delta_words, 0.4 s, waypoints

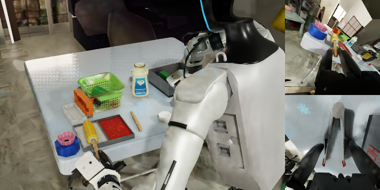R 176 555 974, 7 100 1, -27 1 96, 73. L -114 544 659, -31 2 95, 77 -58 26, 9. Camera 571, 0 48 87, 100 0 0

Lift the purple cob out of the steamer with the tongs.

R up 2 near 1 tipaway 0 close 33 L down 1 near 2 tipnear 8 tipleft 26 close 9
